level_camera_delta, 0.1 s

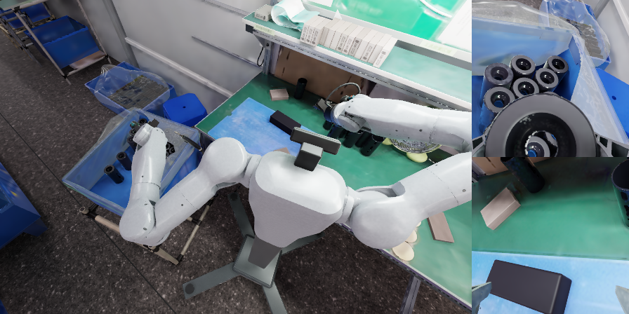R 365 648 661, -2 70 71, 79 45 -42, 76. L -414 758 651, -46 60 65, 58 -36 74, 52. Camera 860, 0 83 56, 100 0 0

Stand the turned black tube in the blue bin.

R523509494488514484501 L450523458487486514482
